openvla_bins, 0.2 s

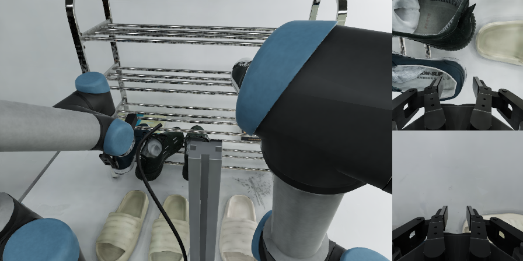R 417 107 742, -1 83 56, -12 56 -82, 30. L -255 91 843, 2 73 68, -12 68 -73, 46. Camera 693, 0 -82 -57

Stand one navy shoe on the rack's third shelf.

128 128 128 128 128 128 90 128 131 131 128 128 128 137
